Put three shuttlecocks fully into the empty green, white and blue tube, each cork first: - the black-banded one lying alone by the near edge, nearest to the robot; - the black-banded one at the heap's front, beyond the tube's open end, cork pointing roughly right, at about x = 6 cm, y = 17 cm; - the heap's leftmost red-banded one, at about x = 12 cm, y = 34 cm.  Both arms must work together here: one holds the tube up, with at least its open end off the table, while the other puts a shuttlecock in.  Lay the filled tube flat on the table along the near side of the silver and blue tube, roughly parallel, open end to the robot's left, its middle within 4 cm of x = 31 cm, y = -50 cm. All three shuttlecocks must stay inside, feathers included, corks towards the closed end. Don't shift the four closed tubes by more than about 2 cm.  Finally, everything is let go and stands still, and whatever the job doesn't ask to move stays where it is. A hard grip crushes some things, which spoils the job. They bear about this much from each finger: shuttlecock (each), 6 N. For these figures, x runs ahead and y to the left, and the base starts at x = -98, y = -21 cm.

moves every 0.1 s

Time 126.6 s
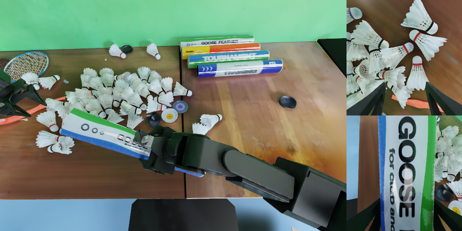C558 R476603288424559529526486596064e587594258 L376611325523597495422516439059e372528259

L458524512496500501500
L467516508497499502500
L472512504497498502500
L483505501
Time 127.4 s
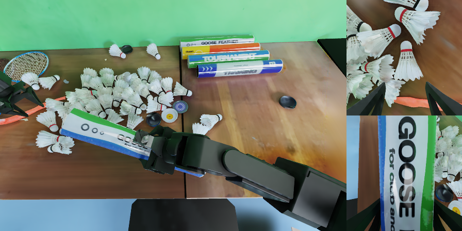C558 R476603288424559529526486596064e587594258 L366617330522597491421513440059e377533268

L495499497
L496500498
L497500498
L497500498
L498500499
L498499499
L498499499
L498499499
L498499499
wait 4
L500504500497496502500
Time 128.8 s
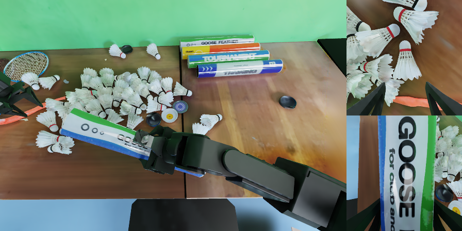C558 R476603288424559529526486596064e587594258 L365617329521597491422511438059e377533269

L501508501494493504500
L506518503494494503500
L514526506495496502500
L516533503497498501500
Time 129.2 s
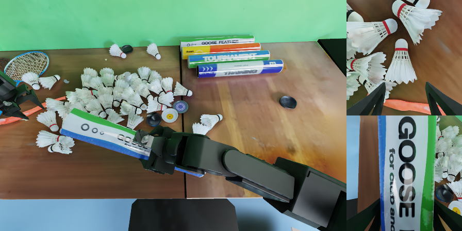C558 R476603288424559529526486596064e587594258 L364622330517598488428504431059e380536272

L513535499
L509532493
L510525496
L510516501
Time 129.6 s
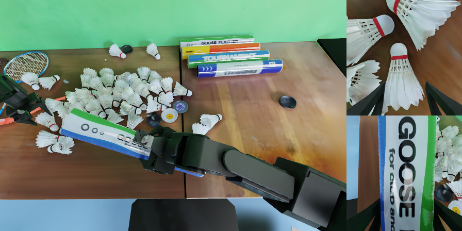C558 R476603288424559529526486596064e587594258 L365631328515598486428501431059e383541274

L510513502e508505509
L510510502e507503508
L506506501
L507503504
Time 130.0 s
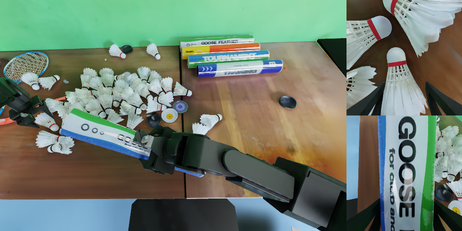C558 R476603288424559529526486596064e587594258 L365634326516598485428501431059e384542275

L508502505
L509502505
L509502505
L508502505
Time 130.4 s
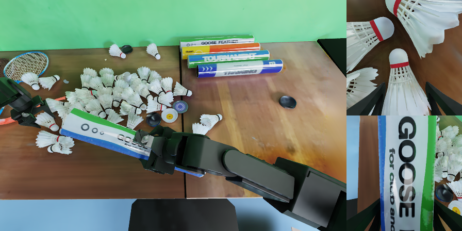C558 R476603288424559529526486596064e587594258 L366635327517597485428502431059e385542276

L505501503
hold
hold
hold
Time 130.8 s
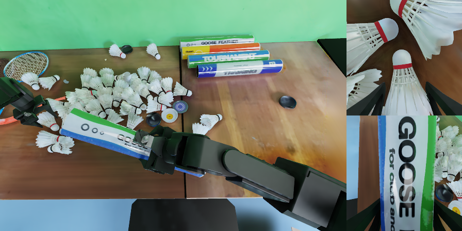C558 R476603288424559529526486596064e587594258 L367635327517597485428502431059e385542276

L500500500500500500485
L499500500500500500485
L500500500500500500491
hold
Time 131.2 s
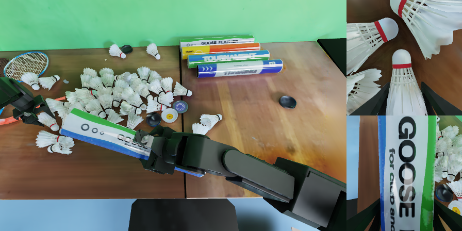C558 R476603288424559529526486596064e587594258 L367635327517597485428502431045e385542276

hold
hold
L500483500
L500467500
L504450500505498500500
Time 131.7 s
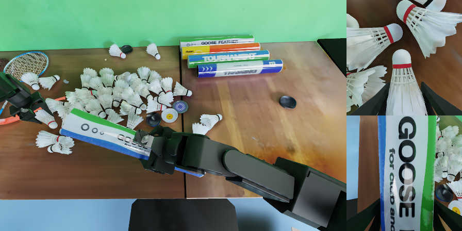C558 R476603288424559529526486596064e587594258 L368628328517598486430502429045e382538273

L505444496507494501500
L523448487509494499500
L537452489511493499500
L545455484510495499500
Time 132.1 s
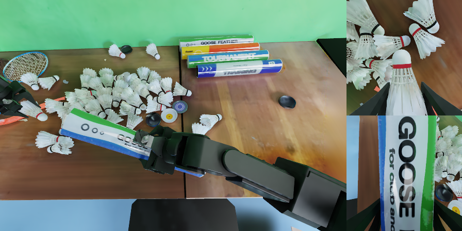C558 R476603288424559529526486596064e587594258 L374609324516599500442509419045e371526258

L544457481510496500500
L542459477508496501500
L540459477508496501500
L541458480508496501500
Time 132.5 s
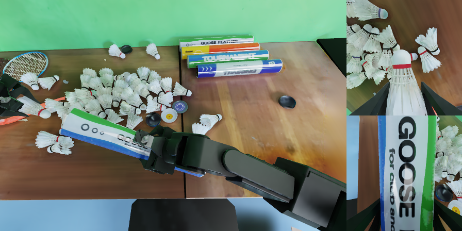C558 R476603288424559529526486596064e587594258 L390594315515598512452517414045e367520245

L539460478507496503500
L538460479507497503500
L536460479508497503500
L532461481508496504500e498486484
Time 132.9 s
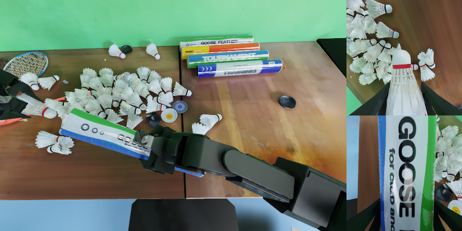C558 R476603288424559529526486596064e587594258 L407580306513597519459523412045e365519238

L528462481507495505500e498478488
L527462481507494506500
L531466476505495505500
L520483482503499503500
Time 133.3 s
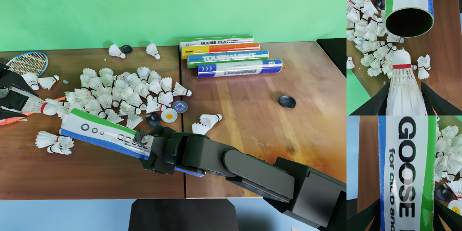C558 R476603288424559529526486596064e587594258 L420565299508596528466529411045e365514236

L506495492502502502500
L495501496
L496501496
L496501497
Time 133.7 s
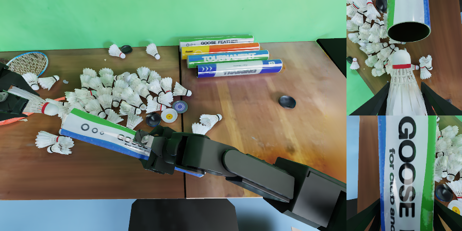C558 R476603288424559529526486596064e587594258 L421564298507595530464530412045e365513236

L496501497
L497502498
L499502498
hold
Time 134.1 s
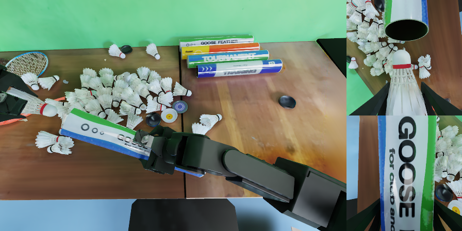C558 R476603288424559529526486596064e587594258 L420565298506595529465529411045e365513235

hold
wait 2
L510509497
L518516494
L523519490
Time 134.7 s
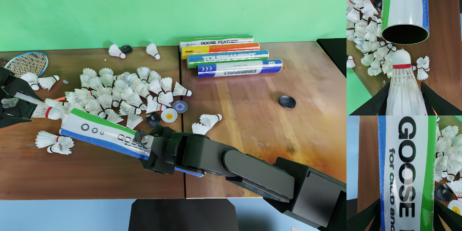C558 R476603288424559529526486596064e587594258 L422568296505596529468529410045e365513236

L521513493500504500500
L520510497500504500500
L518508498
L520508498500503498500
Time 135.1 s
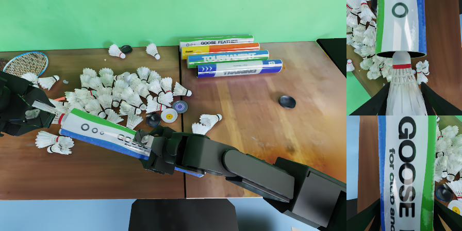C558 R476603288424559529526486596064e587594258 L426571295504596529467529410045e365515239

L517507498500503498500
L514506499
L513505500
L513505499
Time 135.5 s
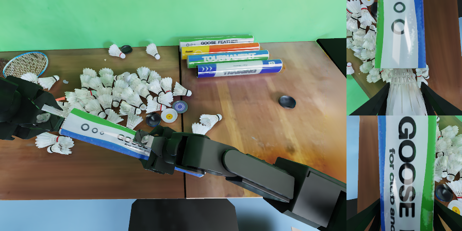C558 R476603288424559529526486596064e587594258 L430574294505596529467529410045e366517241

L513505499
L512504499
L510503500501502500527
L508501500501502500527
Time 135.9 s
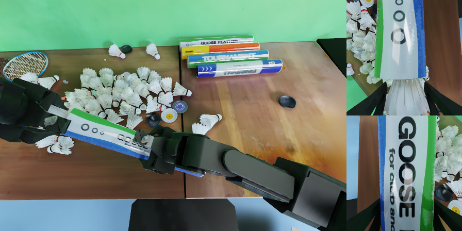C558 R476603288424559529526486596064e587594258 L432575294505596529467529410062e366518243

L507501500500502499517
L507501501
L506500501
L506500501
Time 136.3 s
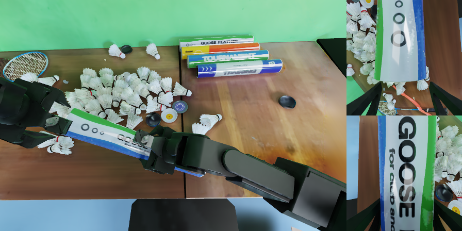C558 R476603288424559529526486596064e587594258 L432575294505596529466529410071e366519243

L504500501
L503500501
hold
hold
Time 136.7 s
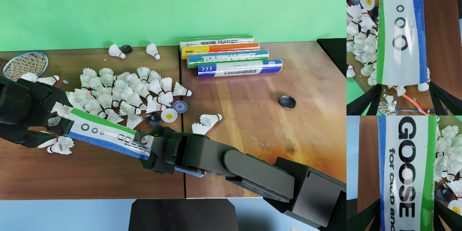C558 R476603288424559529526486596064e587594258 L433575294506596529466529411071e366519244

hold
hold
hold
hold
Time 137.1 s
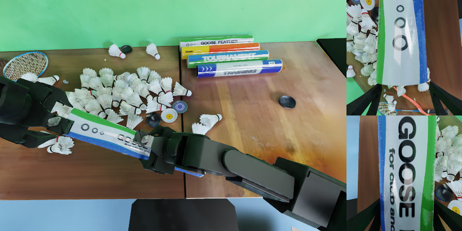C558 R476603288424559529526486596064e587594258 L433575294506596529466529411071e366519243

R510496503500499495490 L492497500
R519492507500499491490 L484494501
R533483518503498487490 L470489505
R543477526504497484490 L458484509503496502500
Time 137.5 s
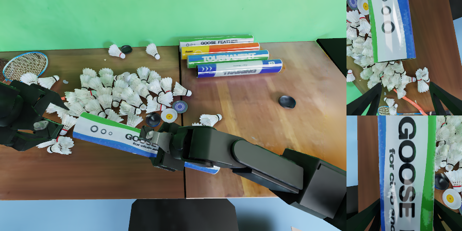C558 R485602289434571525520484597064e591589263 L430574292509596526461527412071e366517240

R548481535505498487490 L459484510503495502500
R547488539505498491490 L465486508502495502500
R548500540504499492490 L474489507502496502500
R548506546504500494490 L478490506502496502500
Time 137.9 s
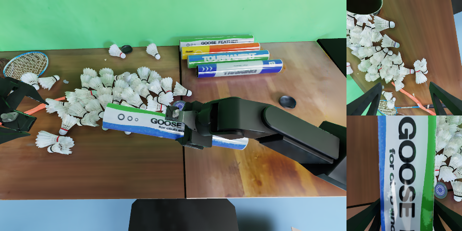C558 R502599301441577526512477597064e605576270 L420571294508596526463527411071e365512233

R549508548503501494490 L485492506503497501500
R550508548503502493490 L489492505503497501500
R549507548503501494490 L491493503502497502500
R548507547502501495490 L492494503502498501500
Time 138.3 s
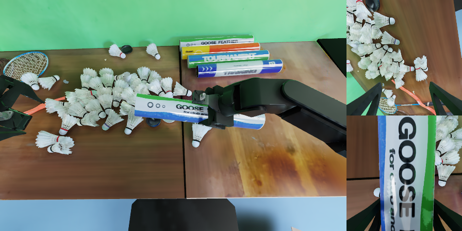C558 R519603316446580527507473596064e615565271 L419571294507596527463528411071e365511232

R551507548502502494490e515479501 L494494503
R551506548503502494490e512481502 L491494504502497502500
R550506549503502494490 L493496503
R552506549503502494490 L499497501
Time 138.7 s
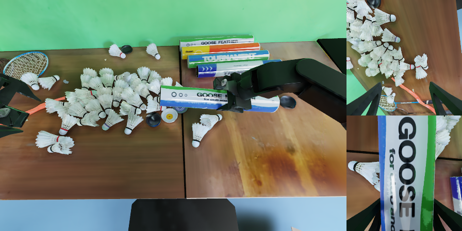C558 R536606332450582527502469595064e619558272 L417570295505596528464528411071e365511231

R553506550503502494490 L499498501
R553507546502502494490
R553506547502502494490
R552507545502501494490
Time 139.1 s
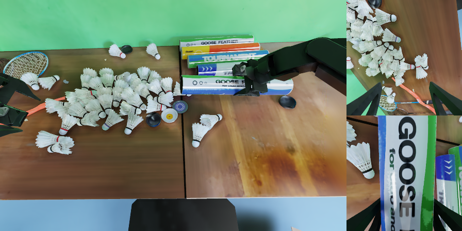C558 R555608349454584531498465593064e620551276 L417570295506596529465529411071e365511231

R550510545502502494490
R547515543501502494490
R535526542500501494490
R525533542499501495490
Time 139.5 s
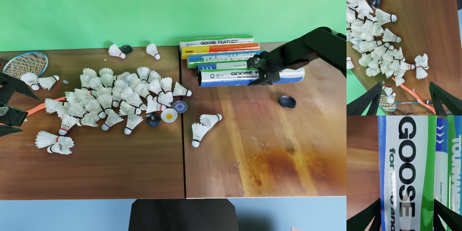C558 R571613363460585533495462592064e616545283 L417569295506596529465529411071e365511231

R516540534499502496490
R514541528499503495490
R512534514498503496490
R510525506498503497490
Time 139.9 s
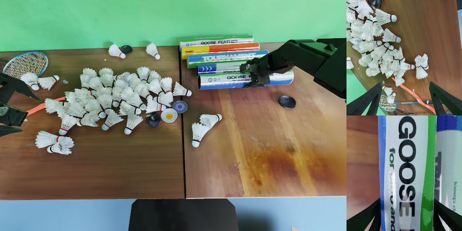C558 R573628373462587532494463593064e601546295 L417569295506596529465529411071e365511231

R506515503
R508514500
R505511499
R501509499
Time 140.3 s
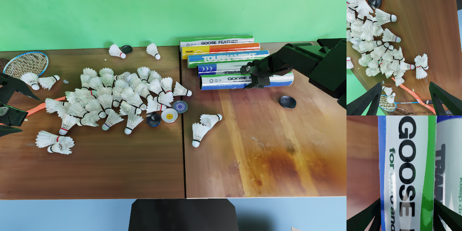C558 R575631374463587533496463593064e598546297 L417569295506596529465529411071e365511231

R500508499
R500508498
R501506498
R501505498
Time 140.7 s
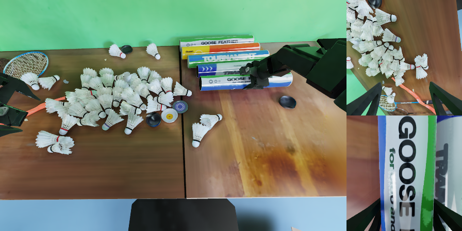C558 R575632375463587533496463593064e597547297 L417569295506596529465529411071e365511231

R501504499
R500504499
R500503499
R500502499
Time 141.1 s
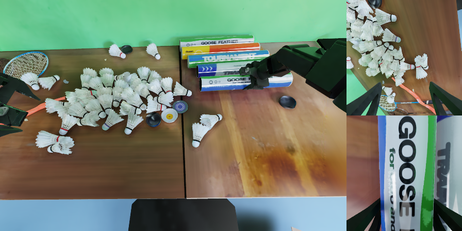C558 R576633374464587533495463593064e596547297 L417569295506596529465529411071e365511231

R500502499
R500502499
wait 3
R500501499500500500520
R499501499500500500520
R499500499500500500516
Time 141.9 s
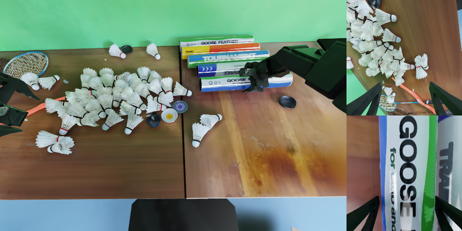C558 R576633374464587533495463593081e596547297 L417569295506596529465529411071e365511231

hold
R499498501
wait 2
R503491499
R504484497
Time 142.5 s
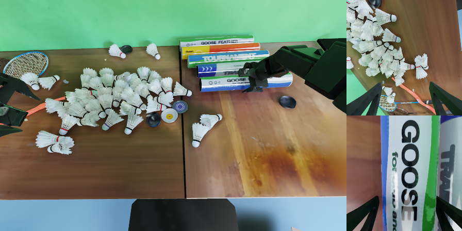C558 R575633374465588532494463593082e596547297 L417569295506596529465529411071e365511231

R506473495
R512466495
R512455494
R510444494502499502500
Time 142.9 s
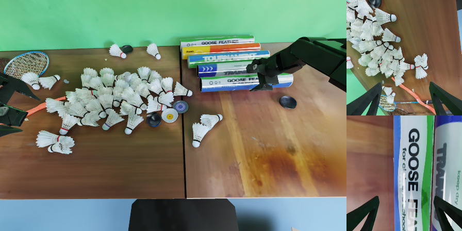C558 R579623368465589530494466594082e608543291 L417569295506596529465529411071e365511231

R505456501504499502500
R501477505504499501500
R498495502
R496499501
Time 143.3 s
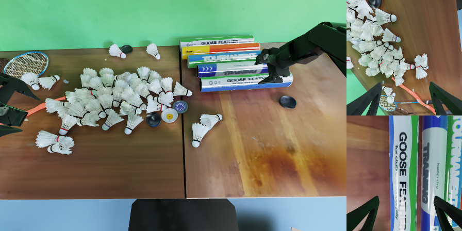C558 R582614368465588532494463593082e614539288 L417569295506596529465529411071e365511231

R497499501
R497499501
R497499501
R497499501
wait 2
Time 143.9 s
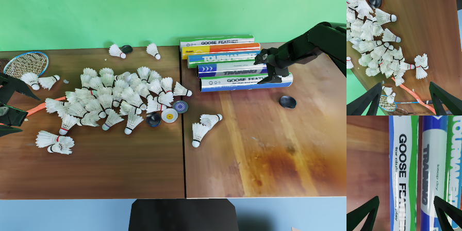C558 R581614369465588532494463593082e614539288 L417569295506596529465529411071e365511231

hold
hold
hold
hold
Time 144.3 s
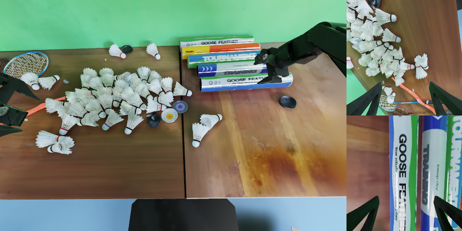C558 R581614369465588532494463593082e614539288 L417569295506596529465529411071e365511231

hold
hold
hold
hold
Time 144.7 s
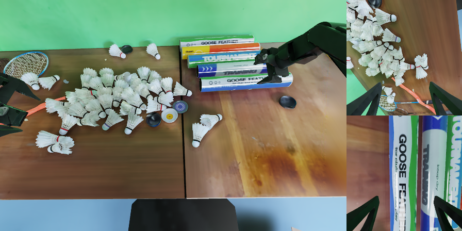C558 R581614369465588532494463593082e614539288 L417569295506596529465529411071e365511231

hold
hold
hold
hold
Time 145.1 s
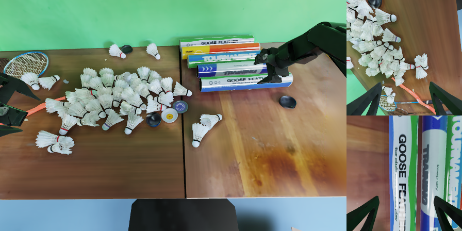C558 R581614369465588532494463593082e614539288 L417569295506596529465529411071e365511231

done
